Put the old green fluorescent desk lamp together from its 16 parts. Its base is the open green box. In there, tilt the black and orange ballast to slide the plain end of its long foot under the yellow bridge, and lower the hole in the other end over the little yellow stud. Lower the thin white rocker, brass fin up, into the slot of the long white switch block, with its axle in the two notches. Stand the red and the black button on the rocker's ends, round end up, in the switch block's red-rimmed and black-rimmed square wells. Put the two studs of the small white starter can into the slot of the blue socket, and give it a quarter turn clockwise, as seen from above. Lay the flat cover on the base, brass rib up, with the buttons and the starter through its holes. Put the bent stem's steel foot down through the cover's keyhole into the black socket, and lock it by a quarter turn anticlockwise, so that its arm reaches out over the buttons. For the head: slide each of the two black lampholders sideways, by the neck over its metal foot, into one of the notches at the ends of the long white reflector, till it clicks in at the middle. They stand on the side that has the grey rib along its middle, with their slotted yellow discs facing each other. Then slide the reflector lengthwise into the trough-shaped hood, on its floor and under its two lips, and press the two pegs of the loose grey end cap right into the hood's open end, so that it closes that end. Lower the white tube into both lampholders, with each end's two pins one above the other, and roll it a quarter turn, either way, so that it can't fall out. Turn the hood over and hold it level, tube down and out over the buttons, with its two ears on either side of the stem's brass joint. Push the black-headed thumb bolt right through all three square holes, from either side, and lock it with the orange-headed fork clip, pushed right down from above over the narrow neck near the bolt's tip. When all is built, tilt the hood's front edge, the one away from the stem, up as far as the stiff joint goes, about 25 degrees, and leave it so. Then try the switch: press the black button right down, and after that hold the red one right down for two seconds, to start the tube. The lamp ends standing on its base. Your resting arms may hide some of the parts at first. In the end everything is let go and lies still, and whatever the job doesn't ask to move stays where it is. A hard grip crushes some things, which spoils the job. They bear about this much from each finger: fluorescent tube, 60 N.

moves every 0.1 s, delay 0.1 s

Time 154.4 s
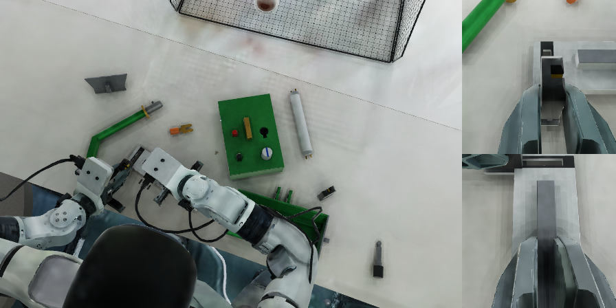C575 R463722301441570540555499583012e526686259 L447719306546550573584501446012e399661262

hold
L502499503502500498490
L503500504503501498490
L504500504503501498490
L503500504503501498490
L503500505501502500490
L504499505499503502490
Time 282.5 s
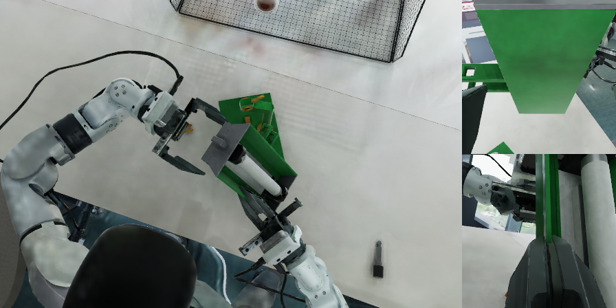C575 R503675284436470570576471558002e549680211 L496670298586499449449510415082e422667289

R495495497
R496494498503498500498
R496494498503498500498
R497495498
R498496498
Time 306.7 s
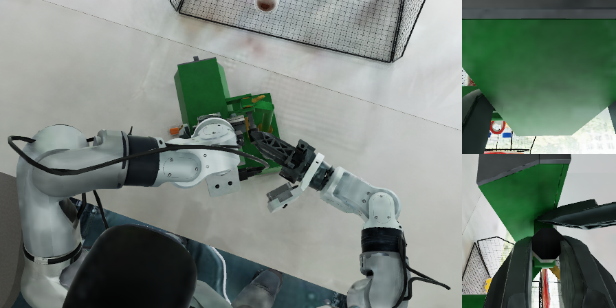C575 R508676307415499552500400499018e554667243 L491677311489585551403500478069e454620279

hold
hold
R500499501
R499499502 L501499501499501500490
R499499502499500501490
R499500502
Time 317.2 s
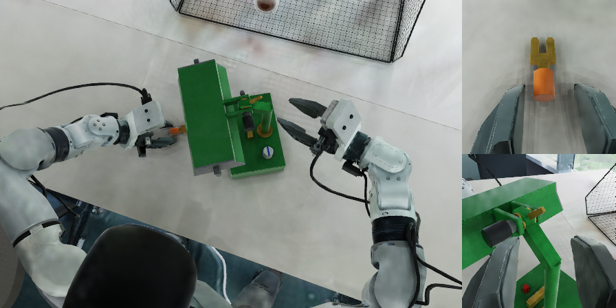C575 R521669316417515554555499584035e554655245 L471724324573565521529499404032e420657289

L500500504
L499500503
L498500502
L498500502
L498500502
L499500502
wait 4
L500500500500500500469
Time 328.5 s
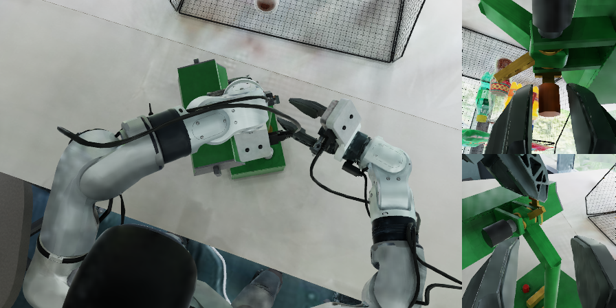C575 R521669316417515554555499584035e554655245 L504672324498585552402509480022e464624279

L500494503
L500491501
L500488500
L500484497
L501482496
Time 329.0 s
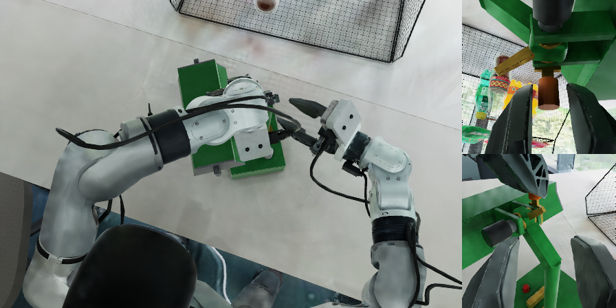C575 R521669316417515554555499584035e554655245 L504670324497585553403510479022e463623278

L502481494
L502481494
L501486495
L501492498
L501495499
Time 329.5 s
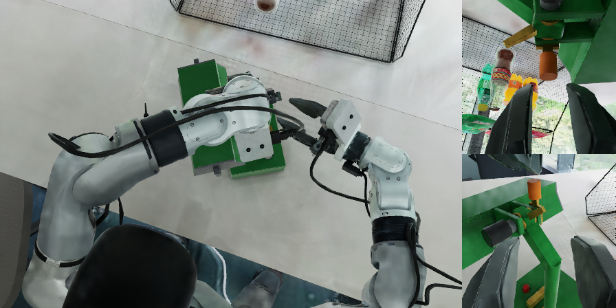C575 R521669316417515554555499584035e554655245 L504664322497585553403510479022e463622277

L501496499
L501496500
L501496500
L501497500
hold
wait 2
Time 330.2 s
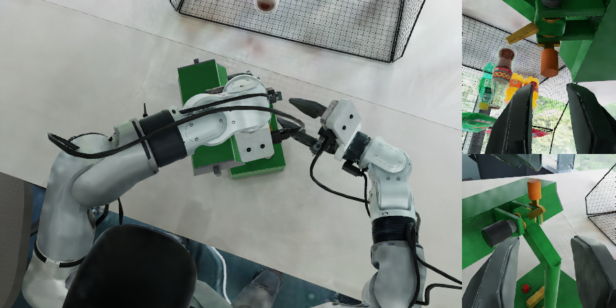C575 R521669316417515554555499584035e555655244 L504664322498585553403511479022e459620276

hold
R498513502498505500500 L486501499503504498479
R495526504496510499500 L473502498507508496479
R495537503494516497500 L455511494513515495492
R498541502494520494500 L446521491516519496500
R500531500496517494500 L441527488518523496500
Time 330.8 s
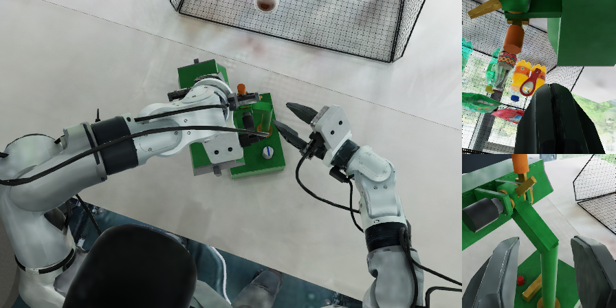C575 R521679317429520567569502572035e555656242 L490662322515575564403525493000e441620273

R500521499498512495500 L443532487519525497500e414528494
R501511499499507497500 L446535486521527496500e400571495
R501506498499503498500 L450535484523529494500
R501504498 L460534483528531496500
R502504498 L465537484530531501500
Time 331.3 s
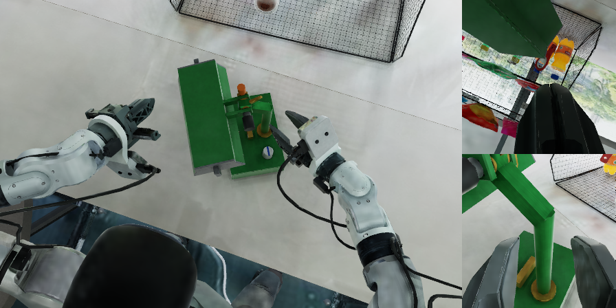C575 R520684317437524574576500565035e556657240 L465673318552545573416544533000e404641265

R501504498 L475533486532531504500
R501503498 L497505489539537494500
R501502499 L515497492539537486500
R501502500 L515521486528532489500e526503588
L528518489526529486500
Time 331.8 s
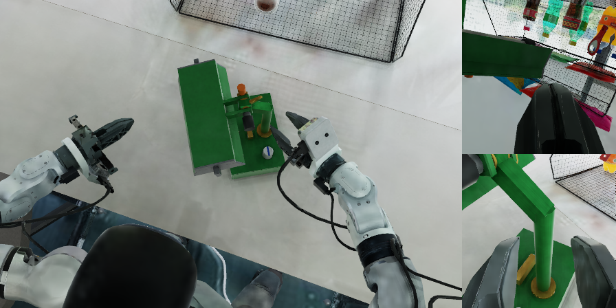C575 R521685317438525574576500565035e556657239 L461692313586514549449522583000e405653266

L534504500529525482500
L540497505526520484500
L540496508522515487500
L533496506514510491500e518528508
L524498504509507494500e511521502
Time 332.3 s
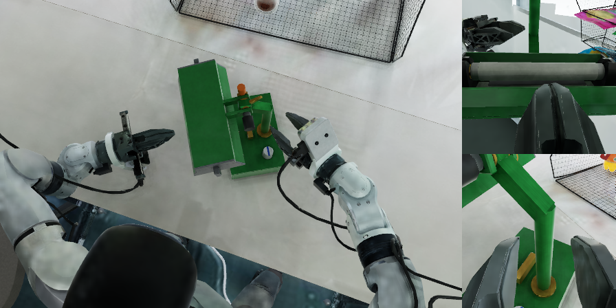C575 R520685317437525574576500565035e556657239 L477694315596486525475502597000e417666287

L513498500504504497500
L509498497501503498500
L503500496
L502500496
L502500496498502498500
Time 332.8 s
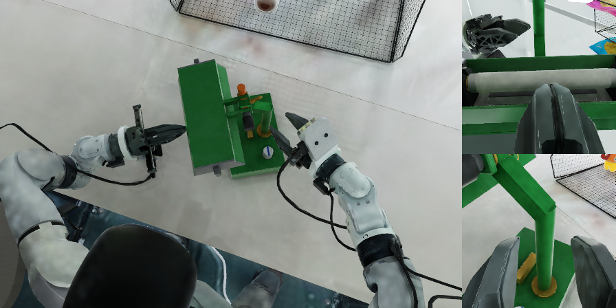C575 R520685317437525574576500565035e556657239 L480693316596484521478497598000e419669287

L502500496
L502500497
L501500498
hold
hold
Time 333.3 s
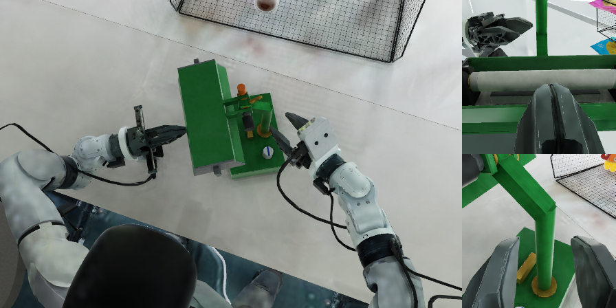C575 R520685317437525574576500565035e556657240 L481693315596483520480498598000e419670287

hold
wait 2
R495504506
R491508511
R492509513
R496507511
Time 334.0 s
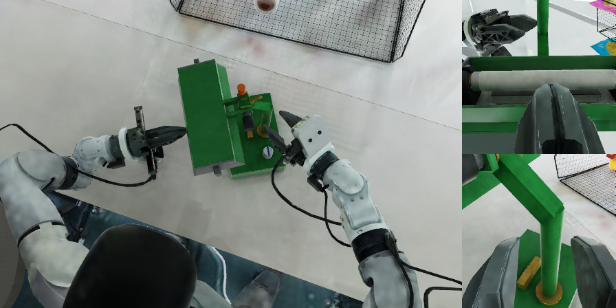C575 R517688319436525573576501565035e555659242 L481693315596483520480499598000e419670287

R497503510
R496502508
R496501508
R497501507
R497500507
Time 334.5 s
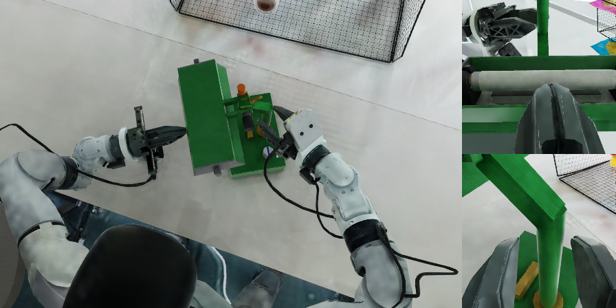C575 R515690322437525573576501565035e554661245 L481693315596483520480499598000e419670287

R496500507
R497499506
R499498504
R500498502
R499497501
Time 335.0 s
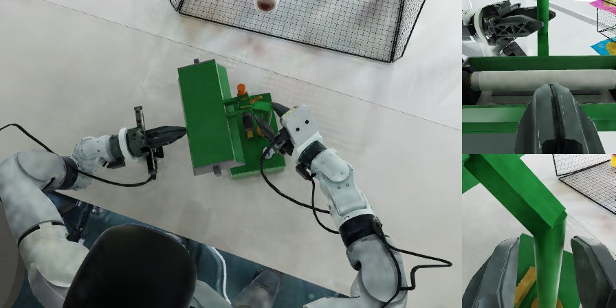C575 R514691324437525574576501565035e553662247 L481693315596483520480499598000e419670287

R499497501
R500498501
hold
hold
hold
R500499500500500500471
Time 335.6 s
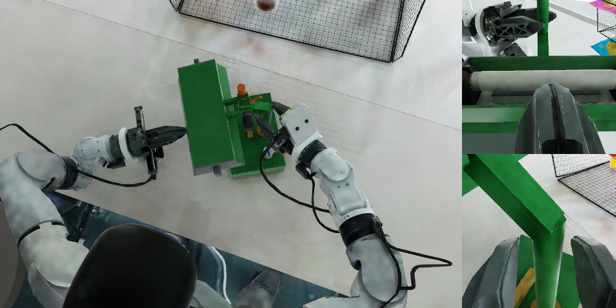C575 R514690324437525574576500565035e553662247 L481693315596483520480499598000e419670287

R500499500500500500471
R500500500500500500485
R501500500500500500490
R501500500500500500490
R500500500500500500490
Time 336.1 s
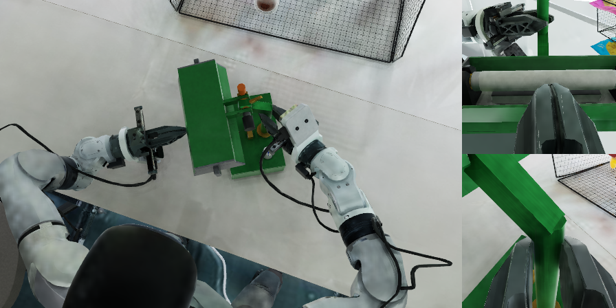C575 R514690324437525574576500565017e553662247 L481693315596483520480499598000e420670287

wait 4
L508499501
L515498502
L520497503
L519499503
L509494501
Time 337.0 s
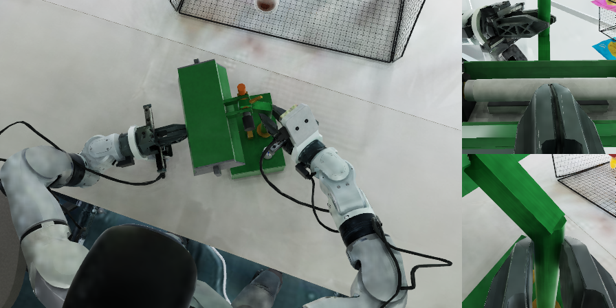C575 R514690324437525574576500565017e553662247 L487692316596481520480499598000e421669288

L499489500
L494485498499500501500e485486495
R501501500 L494484497e485487494
R501501500499499501490 L496479497
L498478497
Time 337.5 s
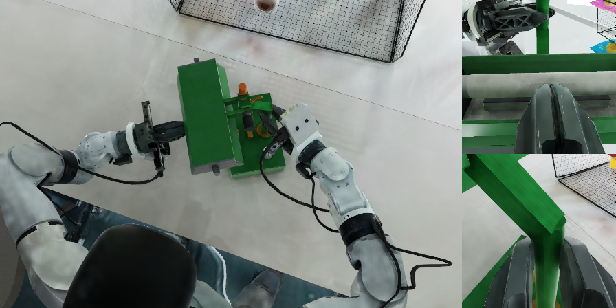C575 R514690324437525573576500565017e553662247 L484687315597484520479500598000e418664287

R502502500 L498478498
R501502500499500502490 L499479498
R501502500 L499480498
R501502500 L500479498
R501502500 L501477498
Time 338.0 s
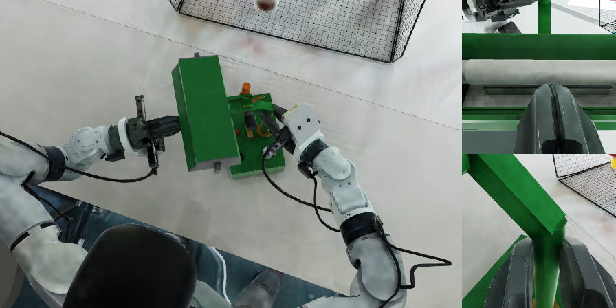C575 R515690325436525573576501566017e553662248 L483680315597486521479501598000e415658285

R501502500 L502474499502500498500
R500502500 L503475499502500498500
R500502500 L504474499502500497500
R500502500 L505475500502501497500
R499502499 L506474500503501498500
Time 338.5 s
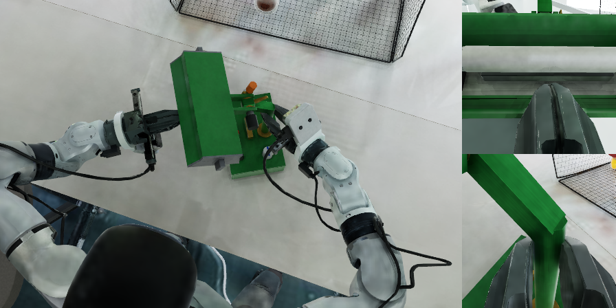C575 R515690325436524573575501566017e552662248 L484673315597486521479501598000e413653283

R499502499 L507473500503501498500
R499502500 L508472500503500497500
R500502500 L510474500502500497500
R500502500 L511474501502501497500
R499502499 L509478500502501497500
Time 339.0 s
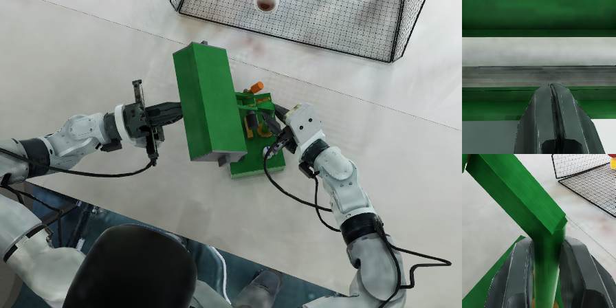C575 R515690325436524573576502565017e552663248 L487665316597486521479501598000e412649282

L506482501502500497500
L505484500502500497500
L505483500503501497500
L505483500503501497500
L505483500503500497500
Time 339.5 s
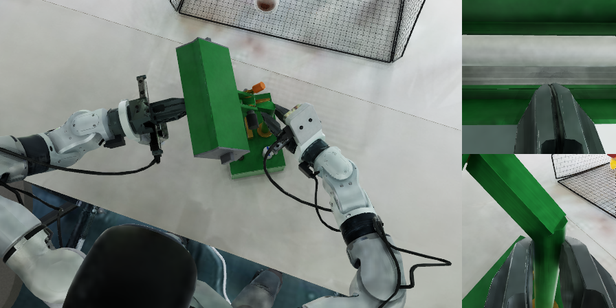C575 R515690325436524573576502565017e552663248 L488664316597487521479502598000e412648282

L504484500504500496500
L503484499504501496500
L503484499504501496500
L502484499504501496500
L499489499504500496500
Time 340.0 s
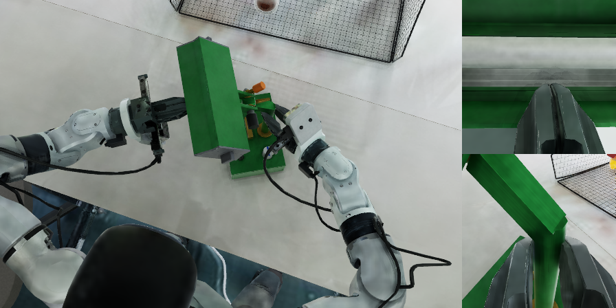C575 R515690325437524573576502565017e552663248 L489664316597488521479503598000e412648282

L496494498505500496500
L493500498505500496500
L492505498504501497500
L492509498503501498500
L493513499
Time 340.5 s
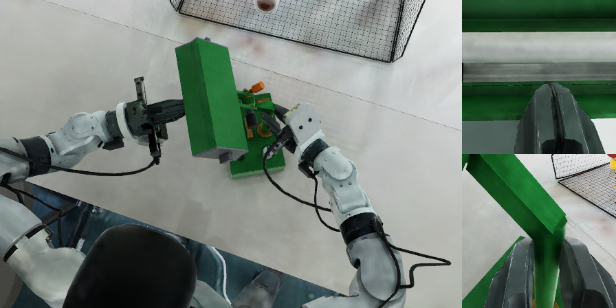C575 R515690325436524573576502565017e552663248 L486665315596482520479500598000e412650283

R500501500 L494516499
R500500500 L495516499
R499500499 L495517499
R498499499500500498490 L496518500
R498499499 L496518500
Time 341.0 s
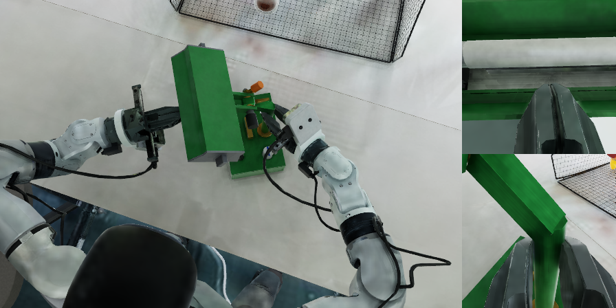C575 R515690325437524574576501565017e552663248 L484672315596481520480500598000e413654284

R498498499 L497518500
R499498499 L492514499
L488511498
L486507498
L490507499
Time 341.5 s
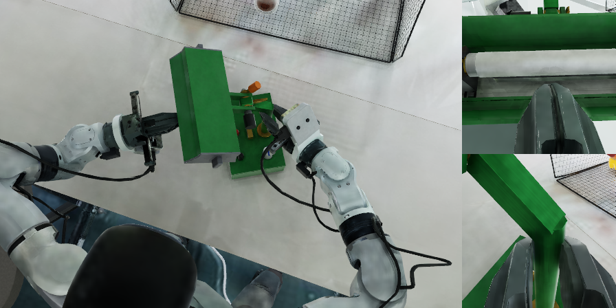C575 R514690325438525574576500564017e553662247 L482675314596480519481498598000e413656284

L492506500498499502500
L492507499498499502500
L490508499498499503500
L490508498
L490507498
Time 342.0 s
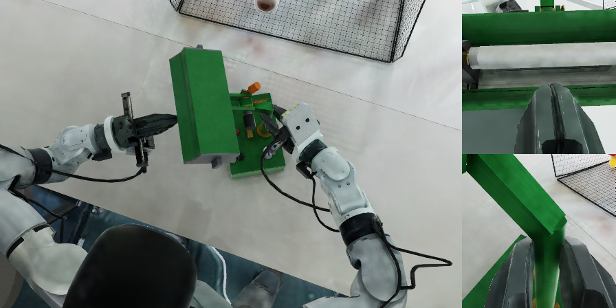C575 R514690325437525574576500565017e553662247 L478675314596482519480498598000e412656283

L493507499
L496506499
L498505500
L498506500
L498506500
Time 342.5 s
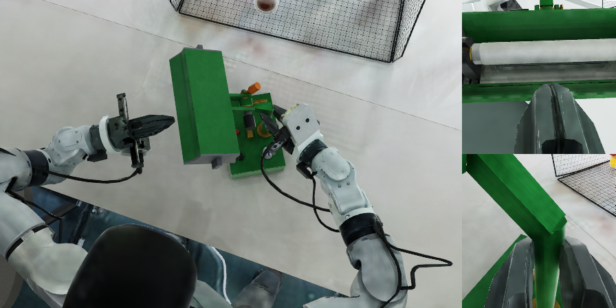C575 R514690324437526574576500565017e553662247 L477676313596482519480498598000e411656282

L498506500
L498504500
L499503500
L499502500
hold
